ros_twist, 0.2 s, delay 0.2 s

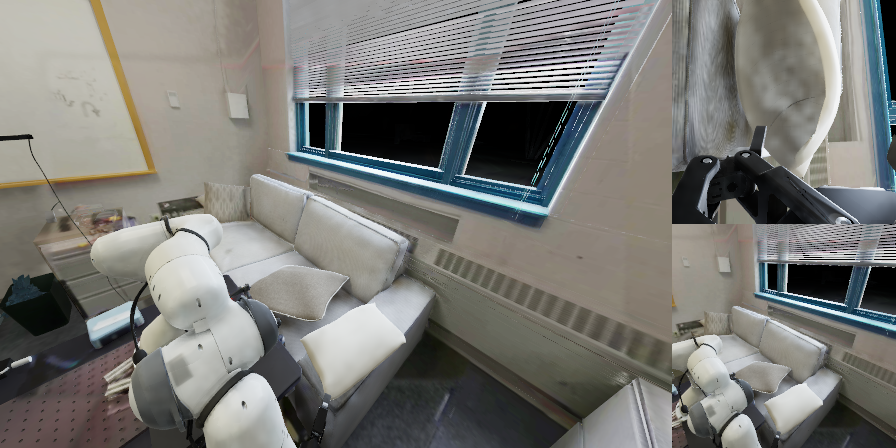R 229 -364 175, 87 50 -3, 8 -7 99, 87. Camera -26 -617 996, 65 62 -44, 71 -70 4

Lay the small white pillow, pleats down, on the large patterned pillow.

twist: {linear: {x: 0.001, y: 0.002, z: 0.001}, angular: {x: 0.00, y: 0.02, z: -0.02}}
gripper: {position: 0.087}
